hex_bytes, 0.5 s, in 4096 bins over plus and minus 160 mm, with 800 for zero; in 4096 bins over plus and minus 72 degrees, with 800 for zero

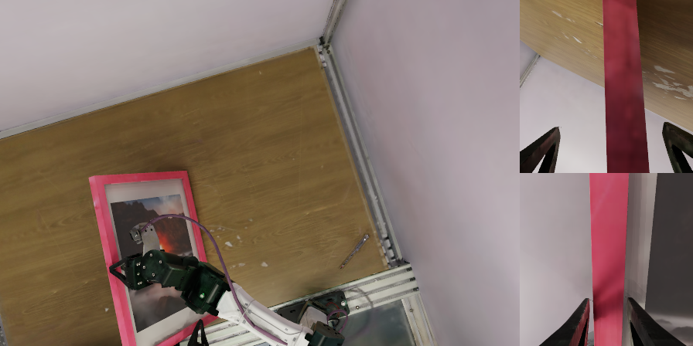R -311 939 -134, -91 42 -3, 42 90 10, 21. L -186 1110 -308, 9 51 85, -85 49 -20, 70. Camera 1233, 0 100 8, 100 0 0

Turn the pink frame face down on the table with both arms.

7F37FF8067FE7FC807FFF7FE806801800800800439
